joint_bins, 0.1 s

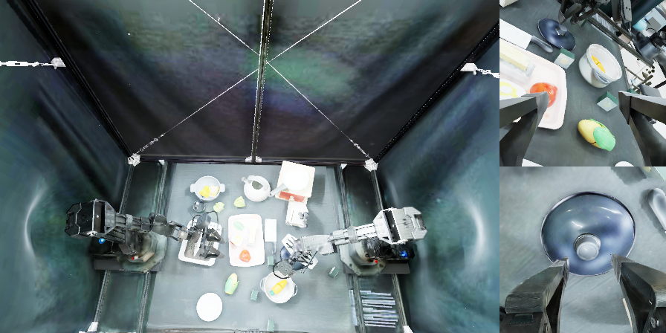R joints 5 0 38 0 51 -40, -23 -179 56, 1 0 -100, 70 71 1, 42. L joints 12 -13 69 37 -43 -59, -20 121 136, -22 -91 -33, -81 -2 59, 64. Camera -227 52 1259, 45 -3 -89, 1 -100 3

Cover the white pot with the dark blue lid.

128 129 129 128 126 128 167 128 128 128 128 128 128 255
